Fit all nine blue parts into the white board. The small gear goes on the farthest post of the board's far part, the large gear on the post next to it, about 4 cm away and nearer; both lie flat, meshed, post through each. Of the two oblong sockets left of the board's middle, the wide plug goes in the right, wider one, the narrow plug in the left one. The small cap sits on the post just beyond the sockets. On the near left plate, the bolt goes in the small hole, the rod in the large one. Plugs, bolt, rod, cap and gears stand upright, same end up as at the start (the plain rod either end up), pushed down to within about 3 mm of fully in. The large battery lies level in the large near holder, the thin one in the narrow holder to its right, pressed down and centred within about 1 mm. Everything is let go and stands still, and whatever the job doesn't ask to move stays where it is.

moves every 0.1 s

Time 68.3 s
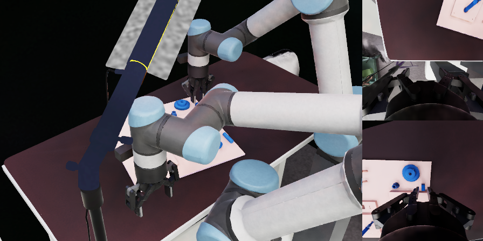C538 R513718565501600500589499546026 L481696417502600500575499566085

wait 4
R500504500499497501500
R500509499499495501500
R501514499499495501500
R501519499500496500500
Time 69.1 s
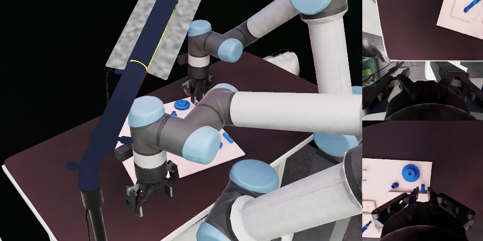C538 R513719565500600500588500548026 L481696417502600500575499566085

R500517499
R500514500
R500510500
R500506499
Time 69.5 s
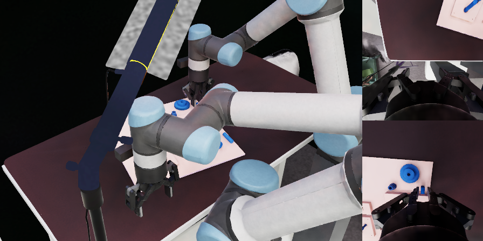C538 R513723566500600500587500550026 L480696417502600500575499566085

R500504499
R500503499
R500502498
R500501498
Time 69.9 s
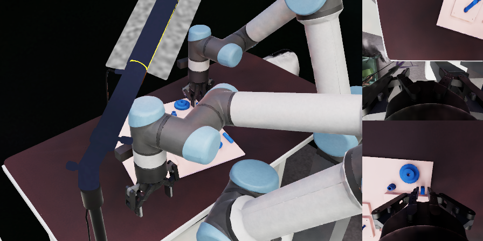C538 R513724566500600500587499550026 L480696417502600500575499566085

hold
hold
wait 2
R499500500500500500474
R499500500500500500474
